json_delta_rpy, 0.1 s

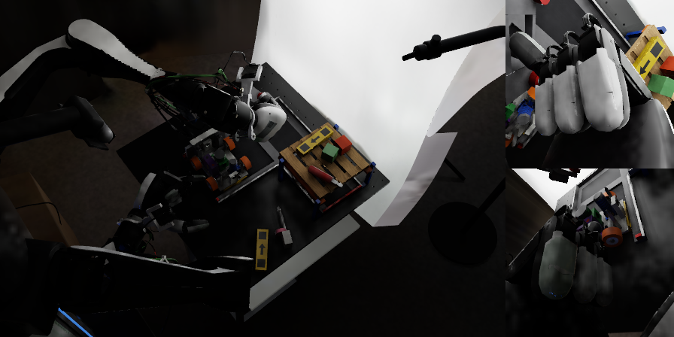R 290 -52 78, 73 -40 -55, -56 -81 -16, 87, tips 32 127 72, 34 14 80, 23 74 6, 39 72 -7, 54 70 -20. L 500 48 151, -6 67 -74, 58 -58 -58, 18, tips 36 -96 73, 35 -51 75, 19 -74 13, 34 -73 -1, 48 -73 -14. Camera 27 -540 1142, 33 39 -86, 76 -65 0

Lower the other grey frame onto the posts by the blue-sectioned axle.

{"right": {"position": {"x": 0.5, "y": -0.9, "z": -0.1}, "grip": 0.97}, "left": {"position": {"x": -14.8, "y": -12.9, "z": -0.5}, "rotation": {"roll": 3.8, "pitch": 3.6, "yaw": -3.8}, "grip": 0.00}}
